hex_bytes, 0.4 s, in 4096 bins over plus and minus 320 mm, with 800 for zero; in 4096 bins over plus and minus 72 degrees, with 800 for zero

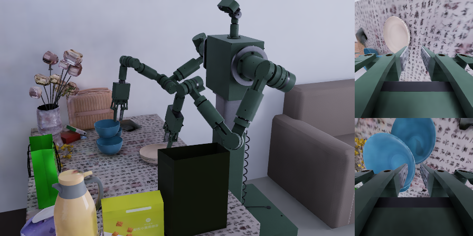R -347 747 2028, -14 98 -11, 78 18 60, 29. L -47 727 1640, -19 89 41, 40 45 -80, 30. Base. Camera 903, 0 34 94, 100 0 0

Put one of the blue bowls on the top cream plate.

7FF80884F7F18077F9DF28008008008008008009F7800800800
